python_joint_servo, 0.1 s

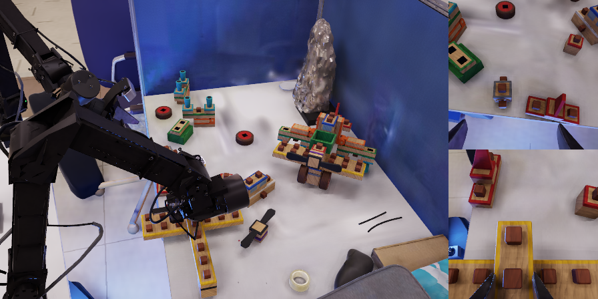R joints -4 106 65 -39 -44 -79, 352 -198 64, 13 70 -70, 98 -18 1, 31. L joints -55 89 54 -14 -40 -39, 295 35 130, 77 -12 -63, -9 -99 7, 76. Camera 161 -819 740, 31 71 -63, 92 -40 0
right.servo_j([-0.069, 1.841, 1.129, -0.682, -0.774, -1.380])
right.gripper.move(0.031)
left.servo_j([-0.967, 1.561, 0.951, -0.239, -0.695, -0.676])
left.gripper.move(0.076)

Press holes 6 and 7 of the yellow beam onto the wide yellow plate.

right.servo_j([-0.069, 1.841, 1.124, -0.676, -0.768, -1.380])
right.gripper.move(0.000)
left.gripper.move(0.077)
